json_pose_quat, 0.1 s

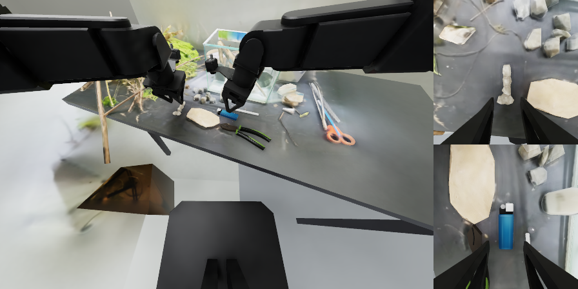R 534 -22 53, 9 19 -98, 91 -42 0, 44. L 558 164 51, 20 -4 -98, -22 -98 0, 35. Base. Camera 221 24 326, 51 1 -86, 1 -100 0
{"right": {"position": [0.534, -0.022, 0.053], "rotation": [0.059, -0.839, -0.533, -0.090], "gripper": 0.044}, "left": {"position": [0.558, 0.164, 0.051], "rotation": [0.011, 0.989, -0.108, 0.103], "gripper": 0.035}, "base": [0.000, 0.000, 0.000]}

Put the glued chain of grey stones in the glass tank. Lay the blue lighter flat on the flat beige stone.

{"right": {"position": [0.536, -0.021, 0.052], "rotation": [0.056, -0.837, -0.535, -0.097], "gripper": 0.045}, "left": {"position": [0.561, 0.163, 0.049], "rotation": [0.010, 0.988, -0.108, 0.108], "gripper": 0.036}}
